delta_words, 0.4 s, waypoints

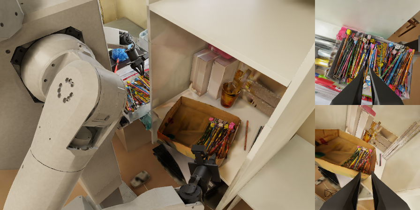R 195 719 407, 45 30 84, 86 -41 -31, 26. L -92 813 1008, 41 84 -35, -57 -6 -82, 15. Camera 1053, 0 73 68, 100 0 0

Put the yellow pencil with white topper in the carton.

R left 6 up 6 near 7 cw 8 tipleft 12 open 2 L right 2 down 22 away 25 tipnear 1 cw 18 tipright 6 close 1
